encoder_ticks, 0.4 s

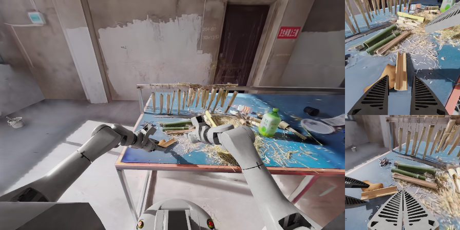R joints -77 -10 -15 -121 2 -69 14, 385 -57 108, 74 35 -57, 45 -89 3, 0. L joints 69 37 24 -107 -16 53 -30, 361 96 35, 54 -49 -69, -72 -68 -8, 63. Base. Camera -236 28 598, 87 -1 -49, 0 -100 0
1175,1930,1882,673,2072,1265,2213,0,2830,2468,2317,830,1865,2649,1710,63,0,0,2048

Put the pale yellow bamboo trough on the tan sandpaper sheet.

1175,1930,1882,673,2072,1265,2213,0,2834,2465,2324,843,1871,2632,1715,64,0,0,2048
